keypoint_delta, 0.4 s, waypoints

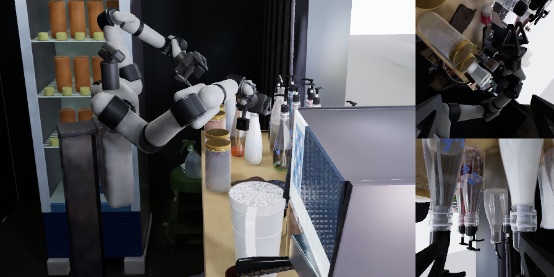R 194 524 1747, 49 55 68, -82 0 58, 71. L -39 443 1926, 54 43 -72, 67 -75 4, 90. Camera 767, 0 34 94, 100 0 0

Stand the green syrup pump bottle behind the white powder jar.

R572504459487509514468507502 L500500500500499500500500500
